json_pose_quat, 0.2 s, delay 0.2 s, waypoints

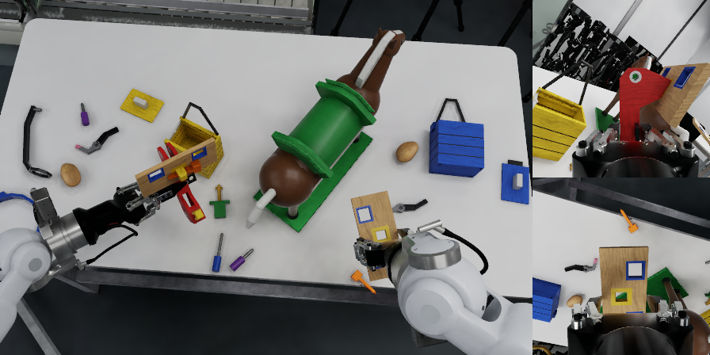R 411 -225 214, 46 4 -88, -23 97 -8, 64. L 509 130 177, 54 -83 -13, -61 -49 62, 26. Camera 184 -41 1081, 35 1 -94, 4 -100 0
{"right": {"position": [0.411, -0.225, 0.214], "rotation": [0.240, -0.123, 0.963, -0.009], "gripper": 0.064}, "left": {"position": [0.509, 0.130, 0.177], "rotation": [0.488, 0.744, -0.121, 0.440], "gripper": 0.026}}

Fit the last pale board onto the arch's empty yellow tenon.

{"right": {"position": [0.403, -0.176, 0.227], "rotation": [0.259, -0.186, 0.948, -0.005], "gripper": 0.023}, "left": {"position": [0.485, 0.141, 0.175], "rotation": [0.462, 0.760, -0.211, 0.405], "gripper": 0.000}}
